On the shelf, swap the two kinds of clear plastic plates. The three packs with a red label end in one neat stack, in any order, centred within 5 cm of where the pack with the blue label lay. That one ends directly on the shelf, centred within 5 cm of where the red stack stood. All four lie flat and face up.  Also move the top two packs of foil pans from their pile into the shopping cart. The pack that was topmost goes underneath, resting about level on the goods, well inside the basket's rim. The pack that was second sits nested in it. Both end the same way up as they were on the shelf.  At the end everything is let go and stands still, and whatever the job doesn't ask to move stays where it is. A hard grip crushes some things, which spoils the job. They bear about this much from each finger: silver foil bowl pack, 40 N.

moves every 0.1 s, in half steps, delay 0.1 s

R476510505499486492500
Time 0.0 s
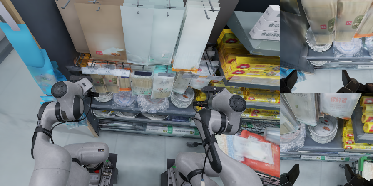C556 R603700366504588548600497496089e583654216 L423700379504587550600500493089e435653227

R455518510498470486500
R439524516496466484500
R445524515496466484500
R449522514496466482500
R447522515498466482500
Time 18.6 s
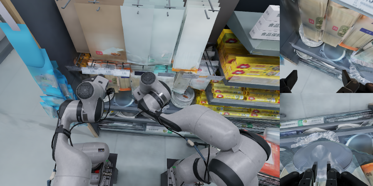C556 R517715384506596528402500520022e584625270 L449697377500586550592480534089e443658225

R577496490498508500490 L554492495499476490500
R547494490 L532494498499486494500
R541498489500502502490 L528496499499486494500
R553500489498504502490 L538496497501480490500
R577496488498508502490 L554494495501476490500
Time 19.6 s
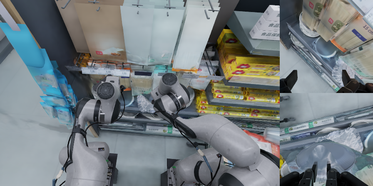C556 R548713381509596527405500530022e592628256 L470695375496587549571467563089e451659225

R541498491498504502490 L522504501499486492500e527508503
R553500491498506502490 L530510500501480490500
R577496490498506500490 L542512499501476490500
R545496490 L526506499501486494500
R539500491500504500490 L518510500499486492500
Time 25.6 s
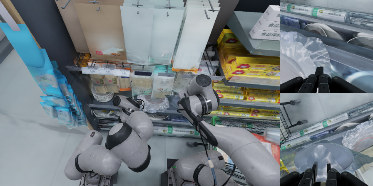C556 R584712376511596524409500541022e597634242 L504776403541583538411545499004e494652286

hold
hold
hold
hold
hold
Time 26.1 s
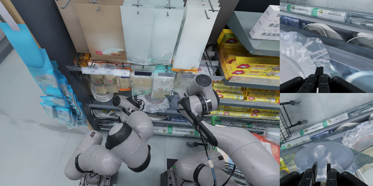C556 R584712376511596524409500541022e597634242 L504776403541583538411545499004e494652286

hold
hold
hold
hold
hold
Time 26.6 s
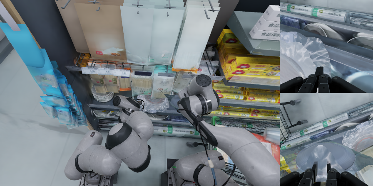C556 R584712376511596524409500541022e597634242 L504776403541583538411545499004e494652286

hold
hold
hold
hold
hold
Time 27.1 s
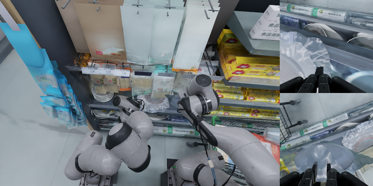C556 R584712376511596524409500541022e597634242 L504776403541583538411545499004e494652286

hold
hold
hold
hold
hold
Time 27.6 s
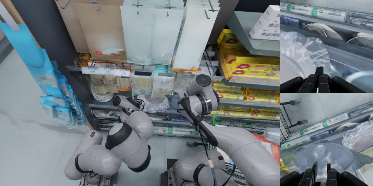C556 R584712376511596524409500541022e597634242 L504776403541583538411545499004e494652286

hold
hold
hold
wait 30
L510522517
L521542536
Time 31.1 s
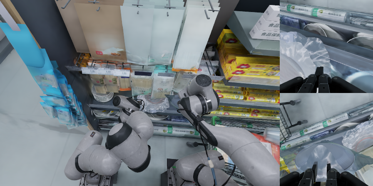C556 R584712376511596524409500541022e597634242 L505776403541583538411545499004e494653287

L517540536
L517538536
L522538533
L520534528
L511534525
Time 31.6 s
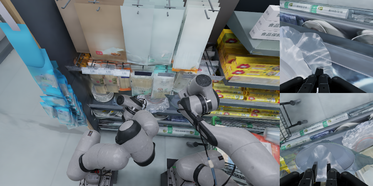C556 R584712376511596524409500541022e597634242 L509787412541583538411545499004e501663293

L516524516
L525524519
L525524523
L526508527508496503496
L524498531517492508514
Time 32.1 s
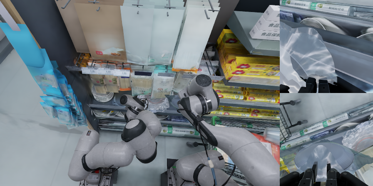C556 R584712376511596524409500541022e597634242 L514793416541583539411545499003e506672297

L521500536522488513500
L521502538524488513500
L518500544526490513492
L514500545528490513486
L515500542528490513489
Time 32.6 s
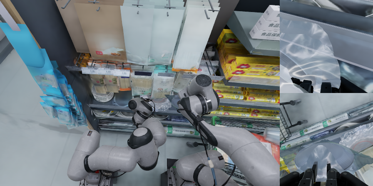C556 R584712376511596524409500541022e597634242 L518793426527577558406534499010e511684291

L517500540528490515500
L502482502515496508500
L486464466
L476446440
L480444440
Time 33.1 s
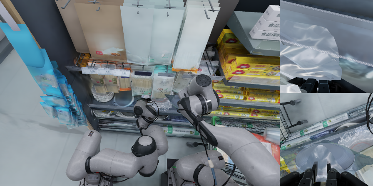C556 R584712376511596524409500541022e597634242 L518788427518569570404527498004e512693284

L492466455493512507540
L496478466488522514540
L503480475484526514540
L505480477484526516540
L508488471484528518540
